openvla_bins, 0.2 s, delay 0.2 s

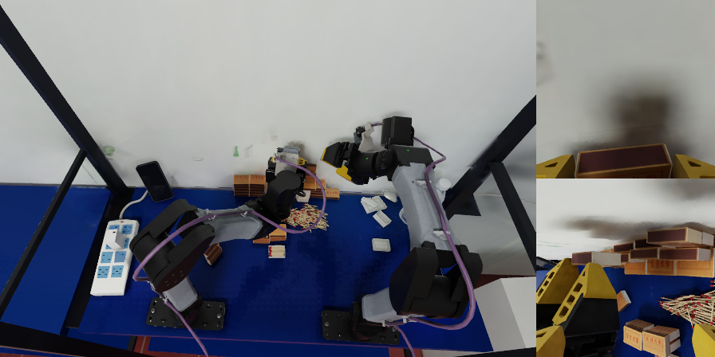R 172 -39 794, -64 -3 77, 68 44 59, 67. L 59 -53 844, 18 -72 67, 98 13 -13, 49. Camera 881, 3 -56 -83

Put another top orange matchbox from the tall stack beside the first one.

126 130 130 140 145 125 180 111 141 123 107 126 130 126
